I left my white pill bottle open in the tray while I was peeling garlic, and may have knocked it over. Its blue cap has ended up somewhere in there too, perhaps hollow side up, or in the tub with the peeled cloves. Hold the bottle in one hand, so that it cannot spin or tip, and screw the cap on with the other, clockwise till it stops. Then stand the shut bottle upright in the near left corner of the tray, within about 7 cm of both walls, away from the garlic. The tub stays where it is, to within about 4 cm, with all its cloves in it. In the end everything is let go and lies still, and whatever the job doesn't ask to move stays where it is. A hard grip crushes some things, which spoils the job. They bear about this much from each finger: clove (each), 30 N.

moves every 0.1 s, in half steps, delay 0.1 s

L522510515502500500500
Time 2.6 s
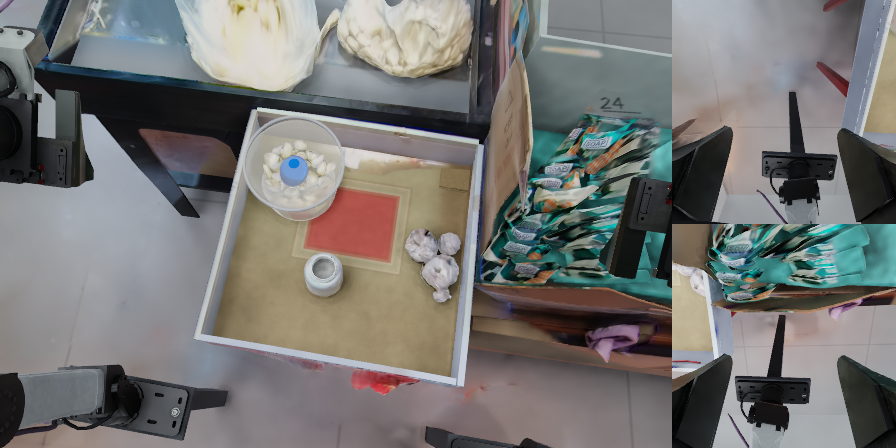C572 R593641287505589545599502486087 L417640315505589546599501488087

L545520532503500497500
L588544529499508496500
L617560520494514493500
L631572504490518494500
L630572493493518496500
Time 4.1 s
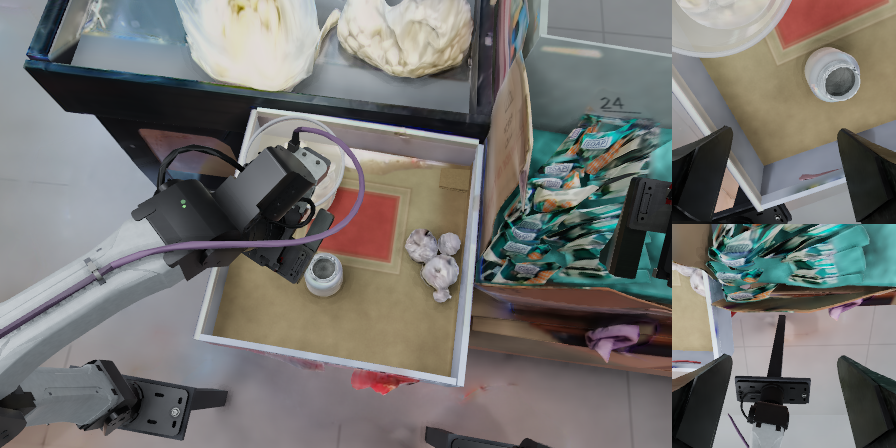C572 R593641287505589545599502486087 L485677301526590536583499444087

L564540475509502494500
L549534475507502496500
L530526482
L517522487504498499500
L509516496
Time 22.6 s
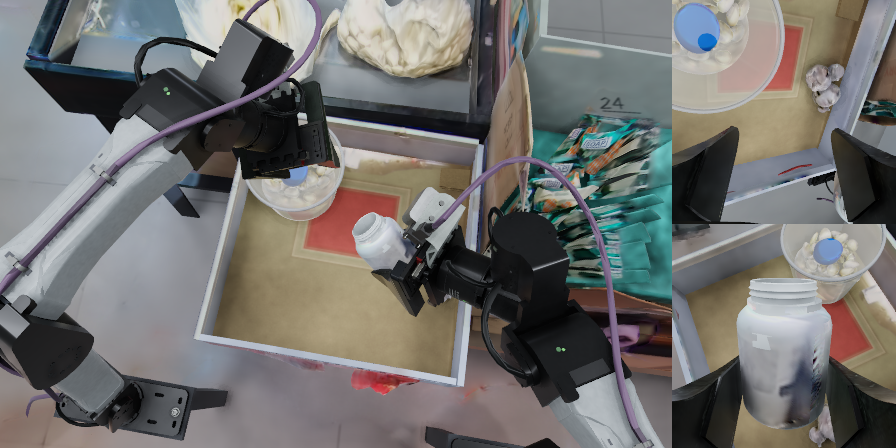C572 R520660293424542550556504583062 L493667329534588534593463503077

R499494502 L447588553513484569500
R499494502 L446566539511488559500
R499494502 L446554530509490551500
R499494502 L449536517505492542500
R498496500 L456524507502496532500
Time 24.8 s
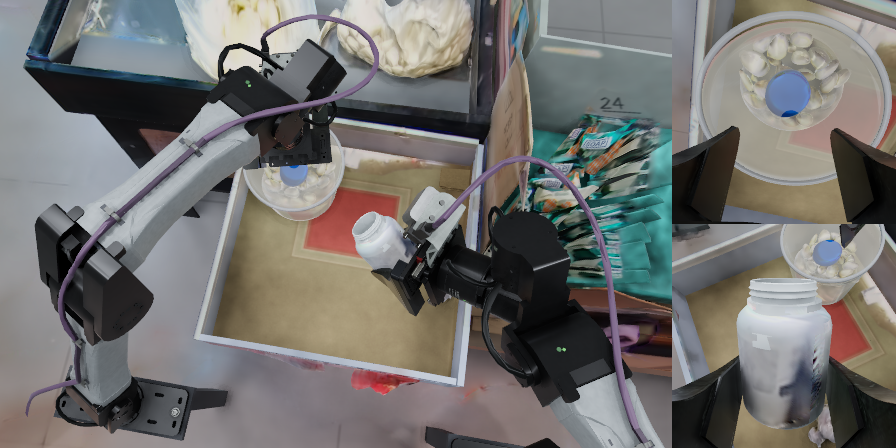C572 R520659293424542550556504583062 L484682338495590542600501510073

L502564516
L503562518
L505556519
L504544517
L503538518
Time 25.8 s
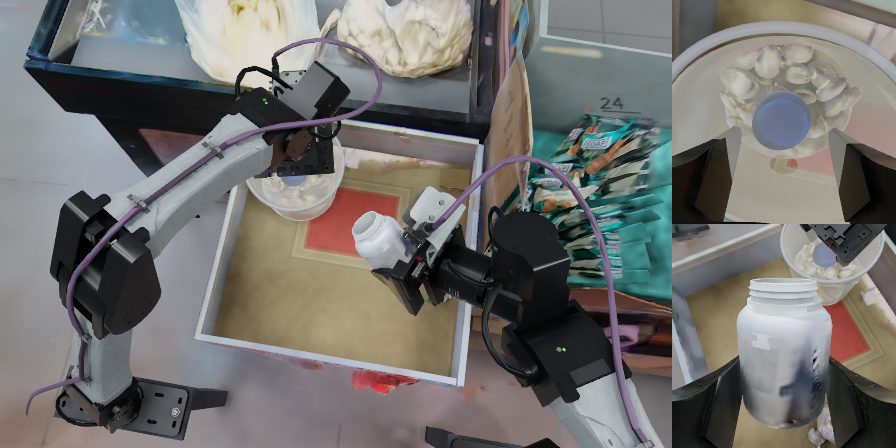C572 R520659293424542550556503583062 L485694340495591542600502508073

L496514507
L493516506
L495512505
L499508504
hold
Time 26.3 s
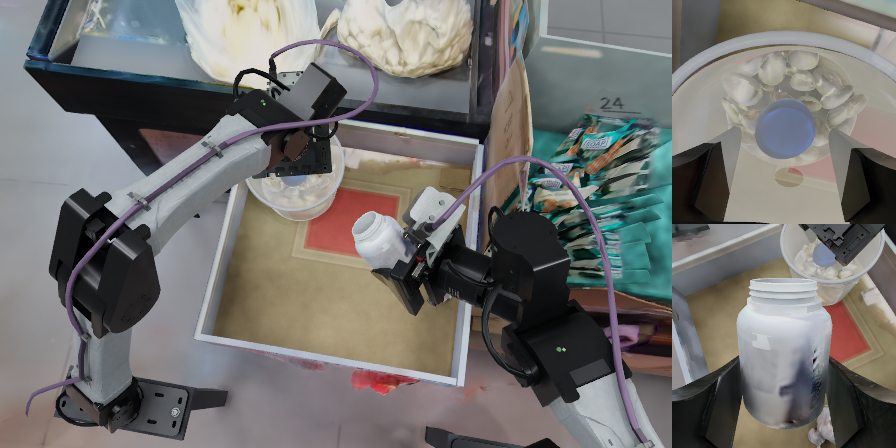C572 R520659293424542550556503583062 L484696341494590542600502509073

hold
hold
hold
L501502496
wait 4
L501500498500500498494
L500500498500500500494
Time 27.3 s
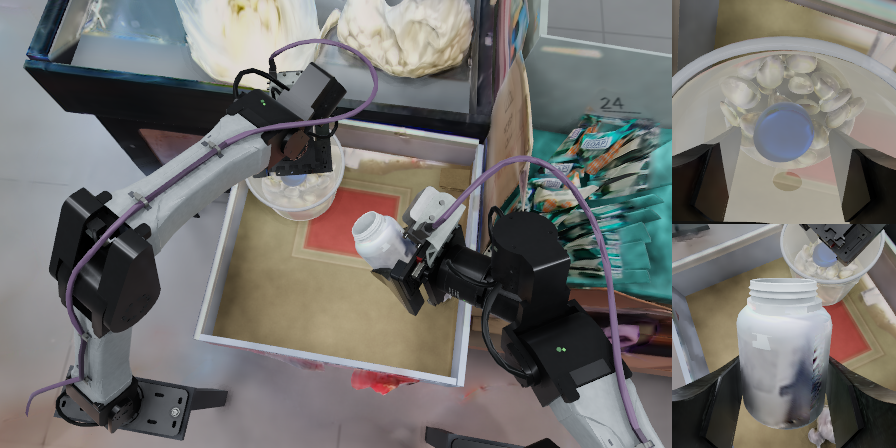C572 R520659293424542550556503583062 L485697341495590542600501509070

L500498500500500500488
L502494501500500500488
L502494501500500500488
L500494502502500500488
L500494502502500500488
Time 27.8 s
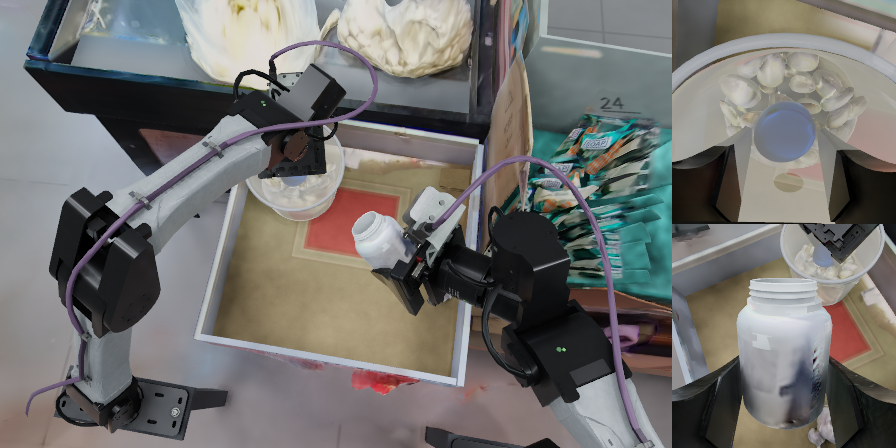C572 R520659293424542550556503583062 L484697341495591542600501509052

L500494502500500500488
L500494502500500500488
L502494501500500500494
L500496502500500500494
L500496500500500500494
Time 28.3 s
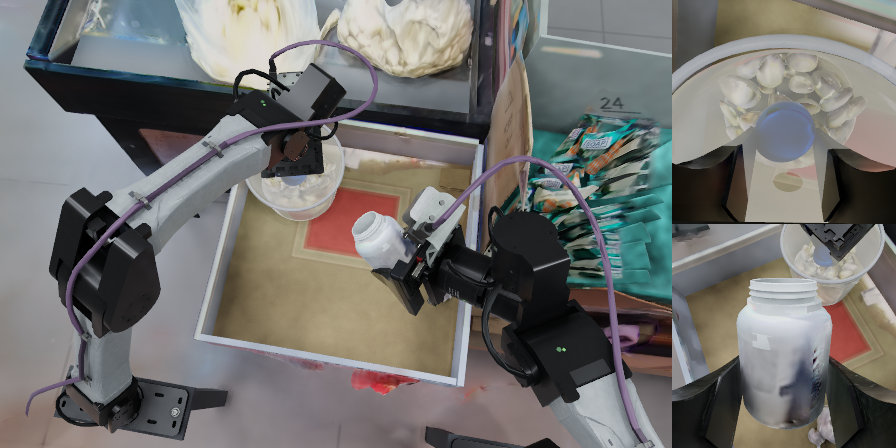C572 R520659293424542550556503583062 L485696341495590543600501509046

L500500498500500500504
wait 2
R477496508504490507490 L500478477494484485490
R454492516508480516490 L499456457489466472490
R433516519505468519490 L497416424480452454490
R423548522497462519490 L491374399476444440490
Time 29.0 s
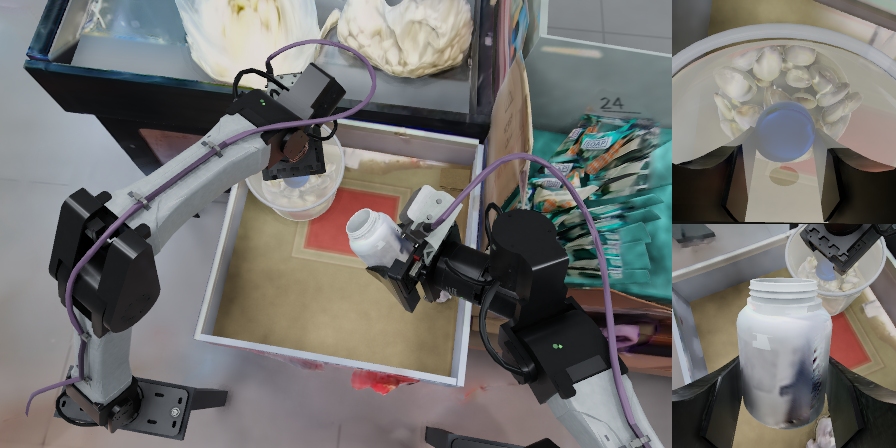C572 R515657295418535546550502587062 L486695338499593537598494519046

R423570515488462519490 L477362370465440437490
R430578508485464520490 L471372353455438437490
R434572500485466522490 L462402351446434442490
R435566498487466522490 L458426354441432447490
R438562493490466519490 L472454381454440458490
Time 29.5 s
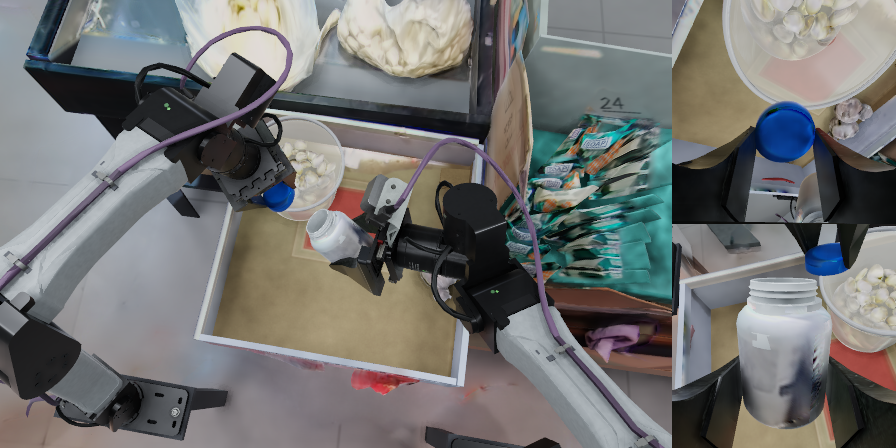C572 R503670299408530527531513594062 L480674318520595523580471552046

R444562490492468517490 L488470406471452466490
R451558486493472514490 L508494434484468477490
R459554484493474512490 L518508456490482486490
R469548483494480508490 L525510475495490489490
R477546483491482504490 L523506486499494490490
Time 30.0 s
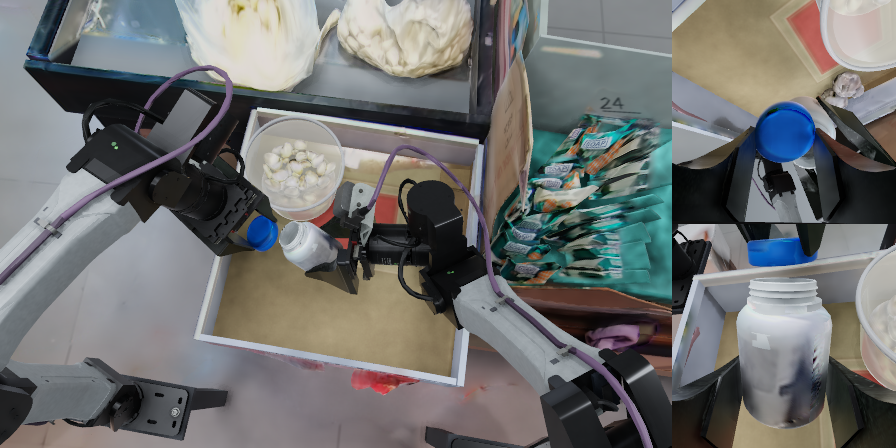C572 R493682298403521508512518598062 L477672303527595512562473574046

R486538485490488502490 L518502491502496491490
R493534487490490501490 L515500492502496491490
R496526491492494500490 L511498493502498491490
R498524492491496498490 L508498492502496493490
R498522492491498498490 L506496492500498494490
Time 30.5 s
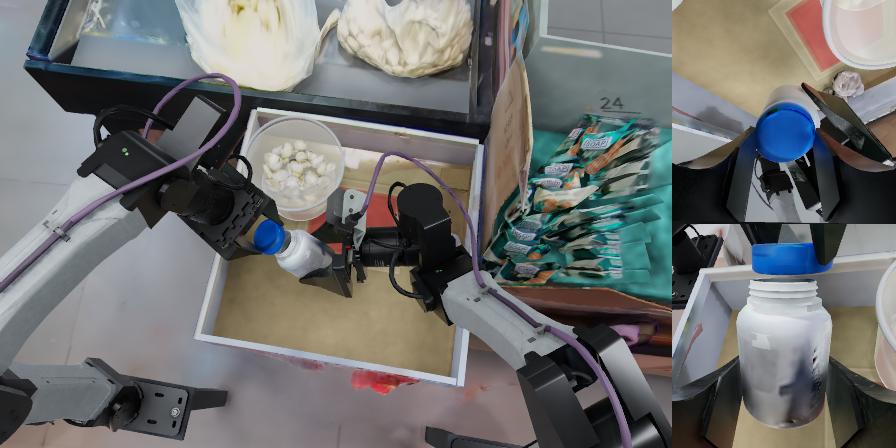C572 R491684297402520503507518598062 L478673302528595512561472574046

R500522492491498498490 L506496492500498494490
R500522492491498498490 L506496490500498494490
R500522492491498498490 L506498490500498494490
R500520492491498498490 L504496493
R500516494494498500490 L506492499
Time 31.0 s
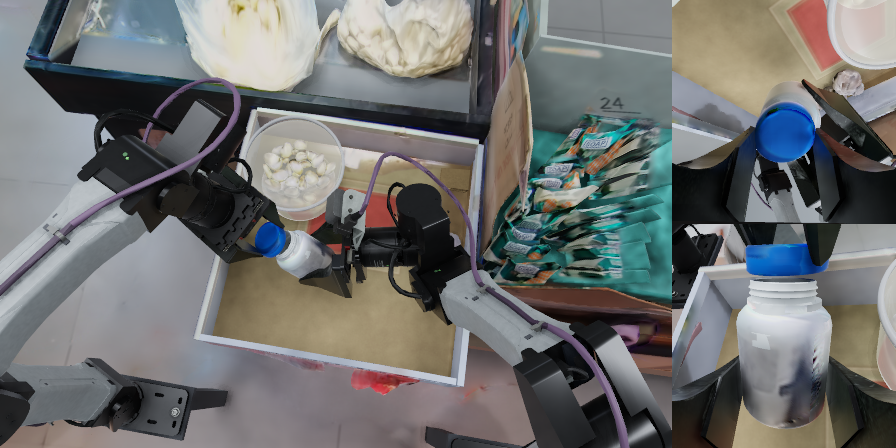C572 R491686296402520502506519598062 L479674301529595512560472575046

R501512496494498500490 L502492501
R503510495 L500494502
R503508497 L500496500
R504506499
R504506499
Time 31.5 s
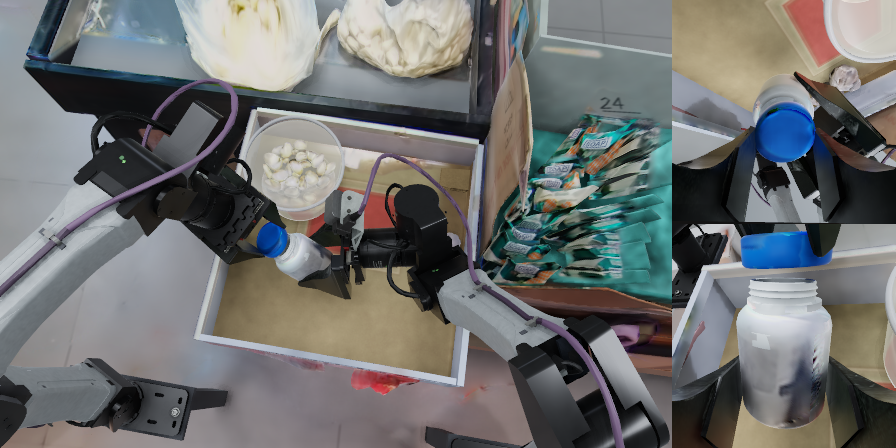C572 R490687296402519501505521598062 L479673301531594513559470575046

R504506499
R502506500
R502504500
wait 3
L501500498496498493490
L505502495492496485490
L509506494493496487490
L512506497496496491490
L511504503499498494490
L511506503
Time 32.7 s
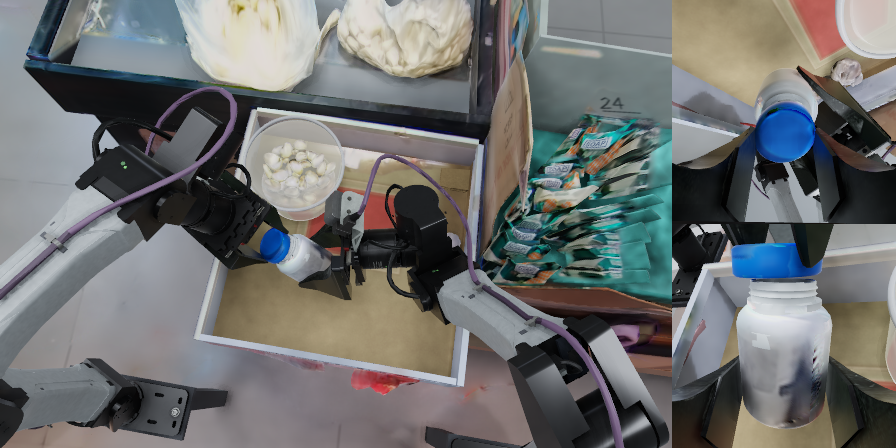C572 R490687296402520501505522597062 L480674300535593510557470576046

L507504504
L504506501
L504504501
L504504499
hold
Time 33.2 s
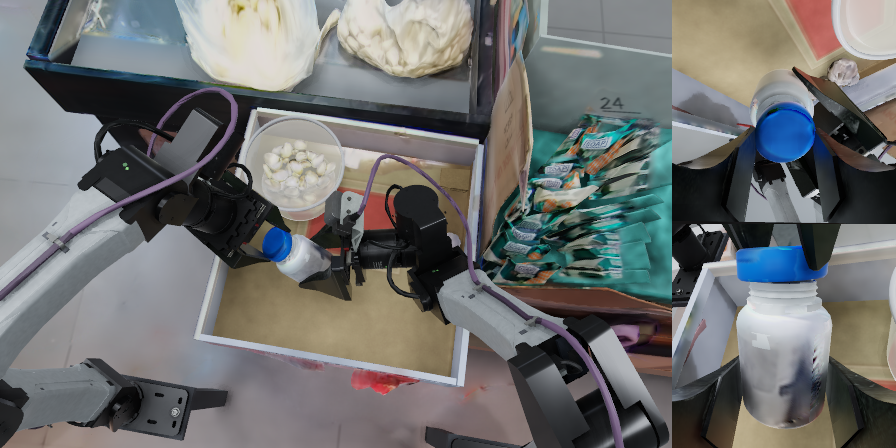C572 R490687295402520501505522597062 L481675300536593511557469577046

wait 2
L508510498
L514518497498502499490
L517522496
L517520496
L512514499500502498490
L508510500500504498490
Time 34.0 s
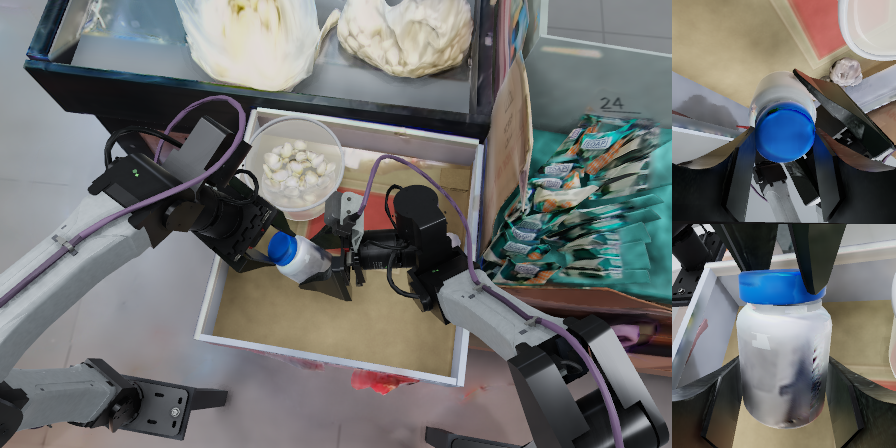C572 R490687295402520500504523597062 L483677299537593510557469576046

R499498504 L509508502503508497490
R499496504 L509506502507512496490
R499496504 L509504502513518495490
R499494504 L509502504519524493490
R497490505 L509498504527532491490
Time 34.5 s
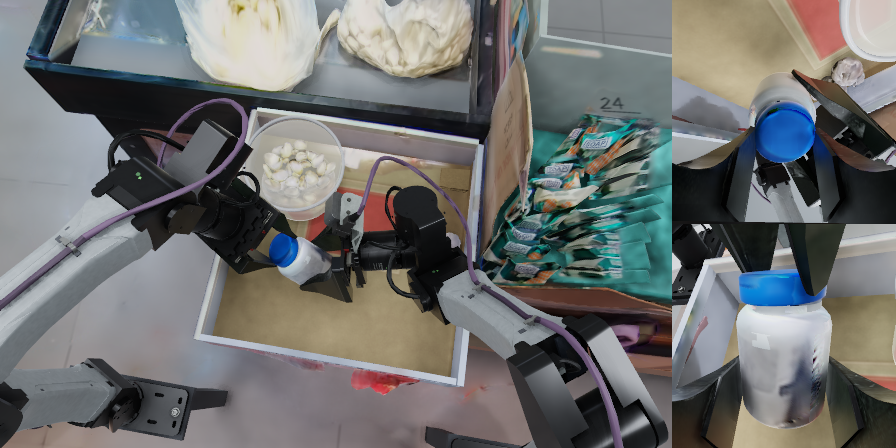C572 R491688295402521500505524597062 L483678299538592511559467574046

R497490505506502500490 L509496504532540490490
R497490505507500502490 L509496504540550486490
R498490507 L509494504546556484490
R500490506 L511494503551564483490
R498488507 L511492503555570482490
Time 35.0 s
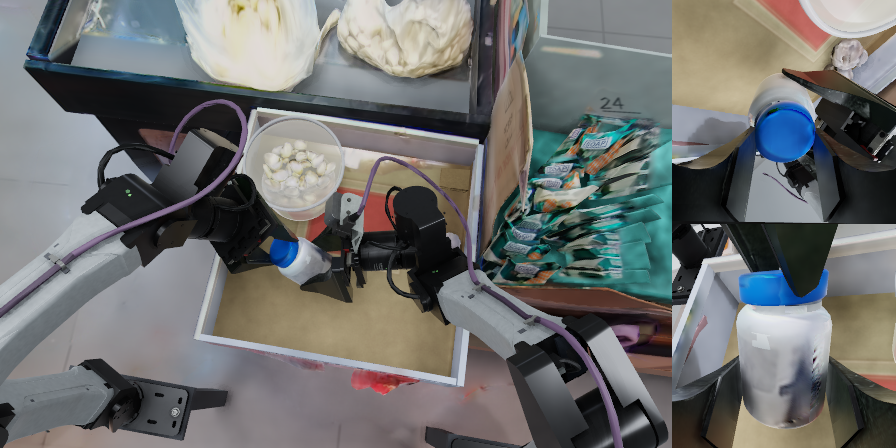C572 R491689295402521500505524597062 L484678300548585521572448547046

R497490505 L511492503557572481490
R497490505 L513492503557574481490
R499490504 L513492501555570482490
R499492502 L512494499553568482490
R499492502 L512494499549562483490
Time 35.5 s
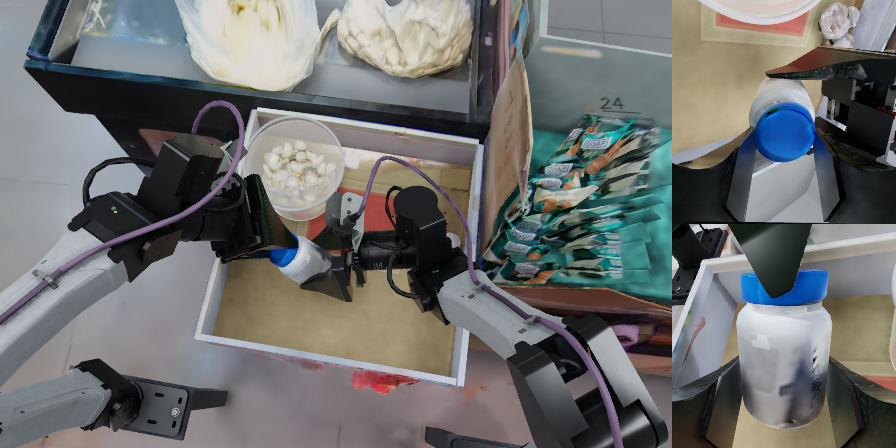C572 R491688295402521501506523597062 L484677301565572524575434500046

R499492502 L512494497546558484490
R498492500 L511494495544556487490
R498492500 L511494493544556487490
R498492499 L510494491544556485490
R498494499 L508494492544556485490
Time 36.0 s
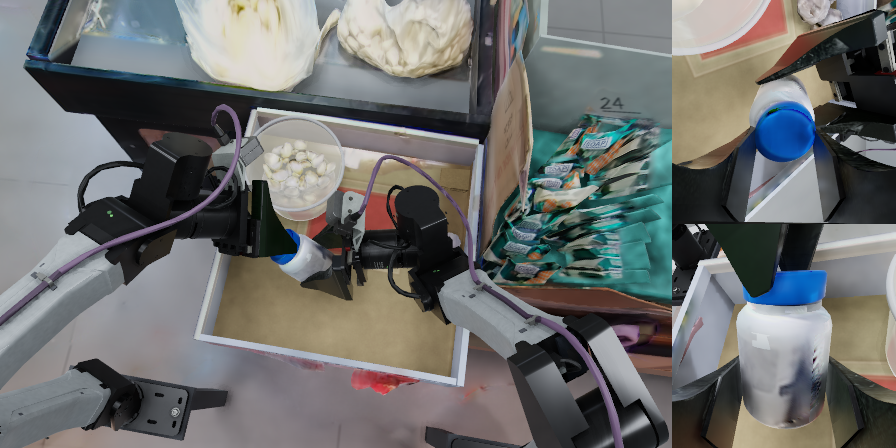C572 R491688296402521502506523597062 L485677301575563521566433467046

R497494497 L508496492542556485490
R497494497 L510496489542556485490
R499496496 L510498489542556485490
R499498496 L510500489542558485490
R500498494494498500490 L500500500500500500490
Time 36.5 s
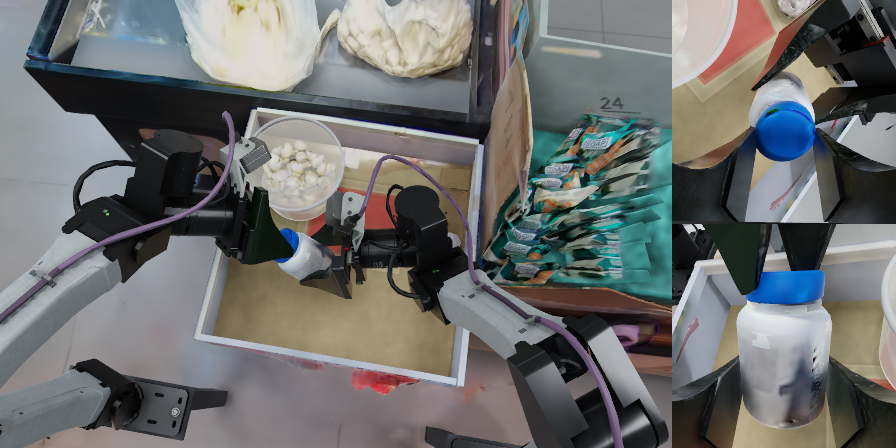C572 R491688297402520503507518598062 L485676301582555515552439440046

R499498490490498501490 L500500500500500500490
R501498489490498501490
R500498494492500500490
R501498496494500500490
R501498496
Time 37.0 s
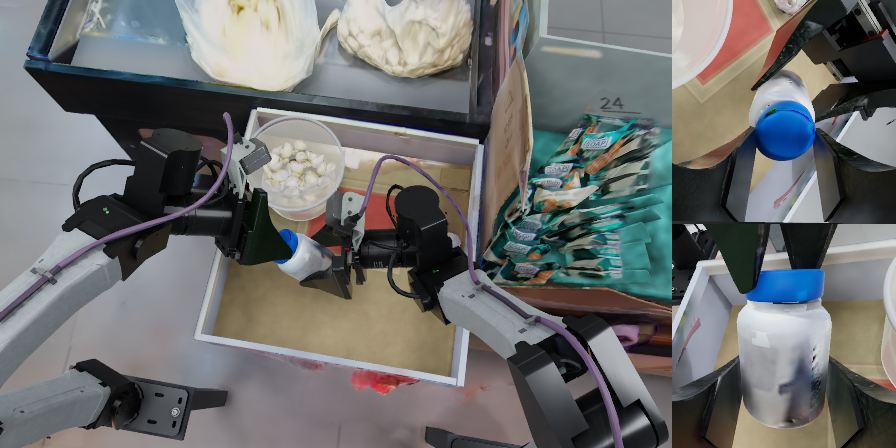C572 R491688296402520502506520598062 L485676301582555514552438441046

hold
hold
R500498498498500499525
R500500498498500499525
R500500498498500499523 L501500504
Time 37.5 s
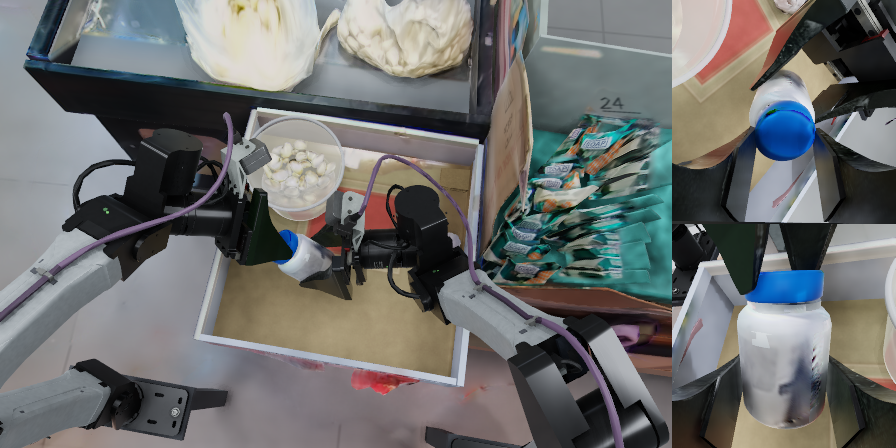C572 R490686296402519501505521598074 L485676301582556513552438441046

R504520499 L501494506
R506538500496504493500 L501492506
R506538500496504493500 L501492506
R506538500496504493500 L501492506
R511538501498504492500 L489494497500502500490
R516538500500502494500 L477494489498506500490
R525532500500502494500 L455512495506506523490
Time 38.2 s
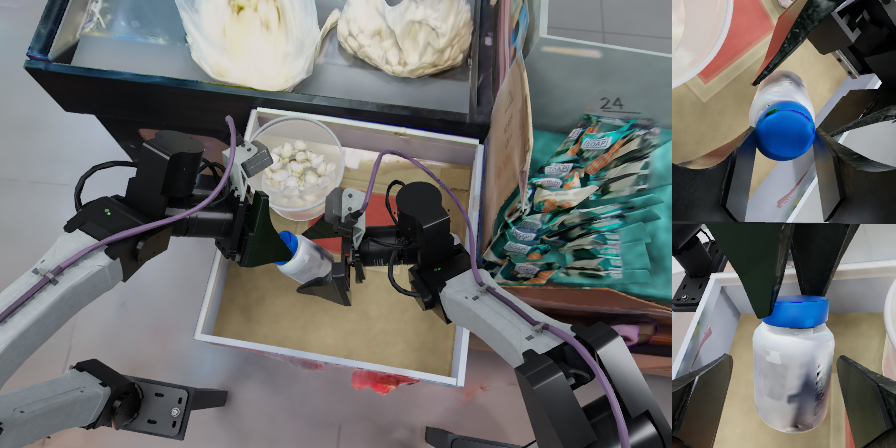C572 R490684295402518499503520598086 L485677301581556514552440439046

R529522501 L435526498514502546490
R537514501 L439536472517510566490
R545506499 L443540448518518578490
R550498493 L445528423517524582490
R551488489502494501500 L434516418519522582490
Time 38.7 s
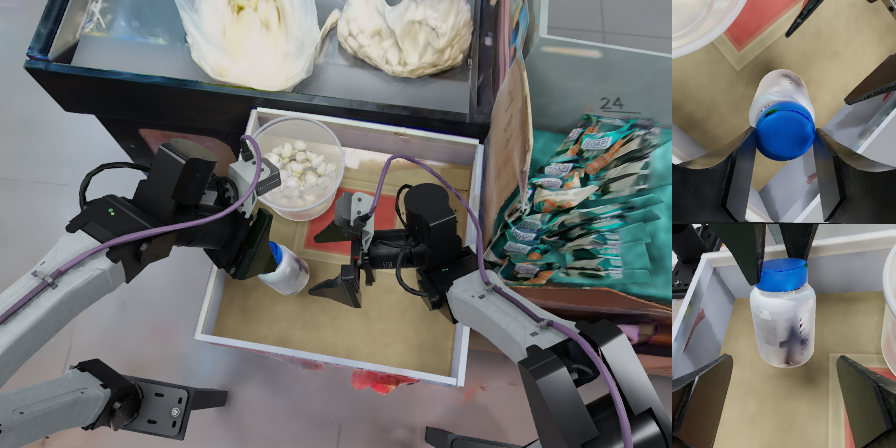C572 R496689296402522501506522597086 L478685294560579513561466428046

R538478494505496503500 L443492440531518566490
R527474499505498505500 L459474461542514549490
R514478497505498505500 L462490473533510533490
R509480496505498505500 L455512476522504523490
R509482496505498503500 L450526484511498518490
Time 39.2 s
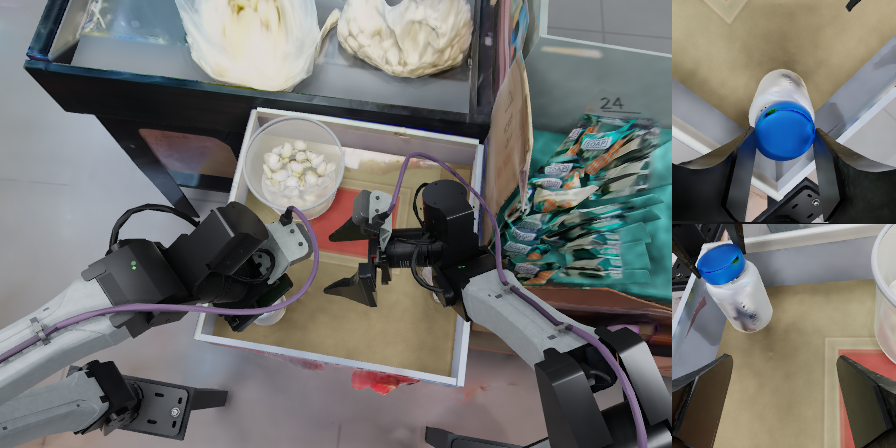C572 R500688296402522502506521597086 L476683283542588520553494416046

R509482496505498503500 L449538486504496517490
R507482496505498503500 L463526493503496514490
R507482496505498503500 L472516497504498509490
R507486496 L482514501506498507490
R505492497 L484516502505498505490
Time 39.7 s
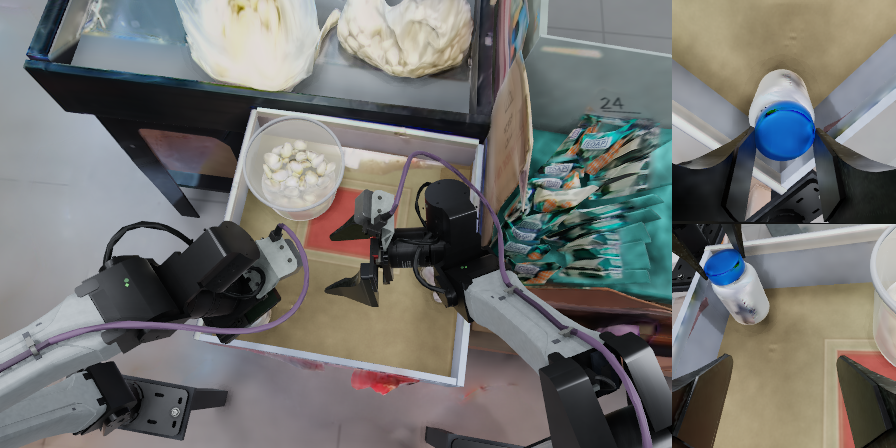C572 R501685296402520502506519598086 L470688280537590521555497416046

R503500497 L486520503503498505490
R500504498 L486520503503498505490
L487518505505498505490
L487520505506498507490
L487518505506498507490
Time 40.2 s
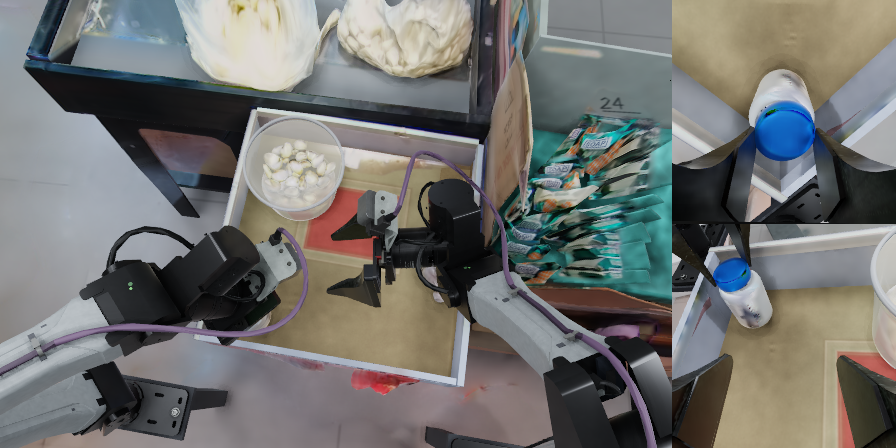C572 R501685296402520501505519598086 L470692280537590521554497416046

L487514505505498505490
L487510505503498505490
L487508505503498505490
L487506505504498507490
L487506505504498507490
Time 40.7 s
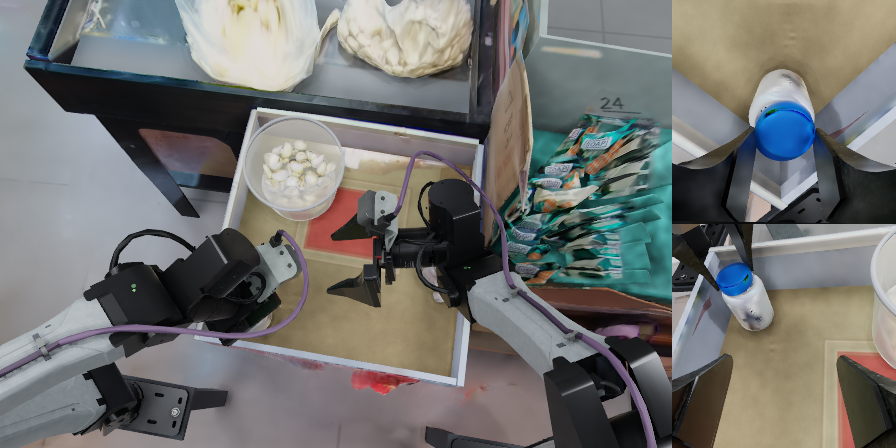C572 R501685296402520501505519598086 L470693280538590521554497416046

L484506504504498507490
L486506503504498507490
L488506501501498506490
L492502500
L494502500
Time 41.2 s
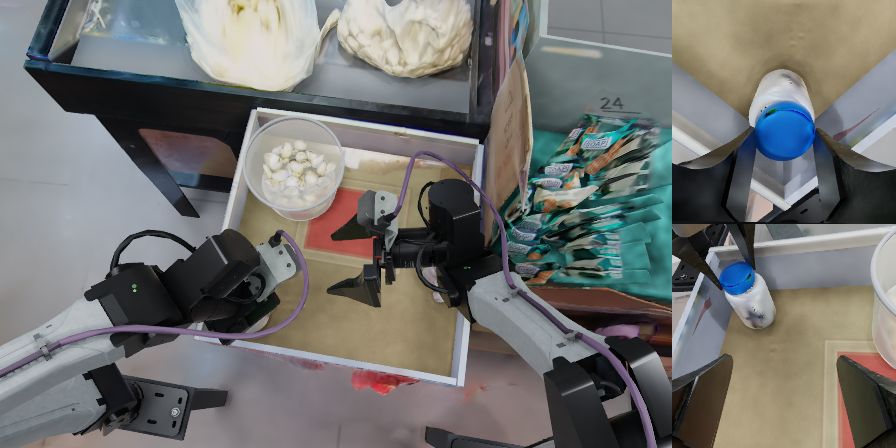C572 R501685296402520501505519598086 L469693281536590523555499416046

L494502500
L494502500
L496502499
L495502497
L495502497
L495502497
L495502497
L497502497
L497502497
L497502497
L497502497
L497502497
L497502497
L497502497
L497502497
L497502497
L497502497498500500522
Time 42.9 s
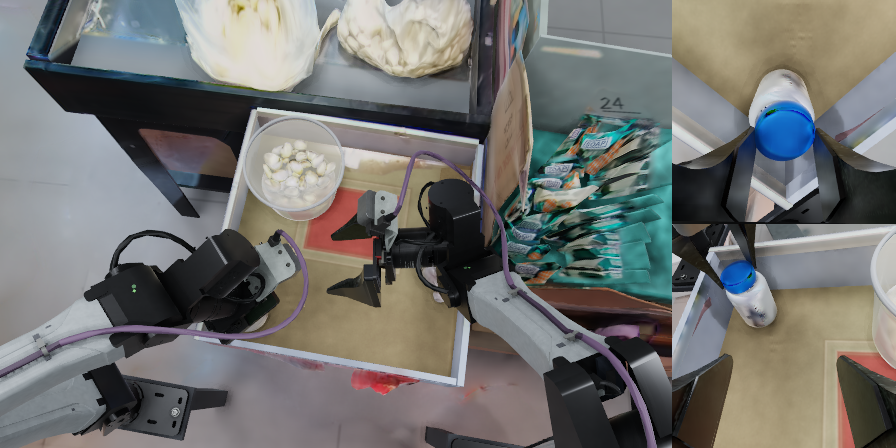C572 R501685296402520501505519598086 L469693281535591524555500417046

L499502496498500500522
L500500498500500500517
L504498501
L507496504
L507496504
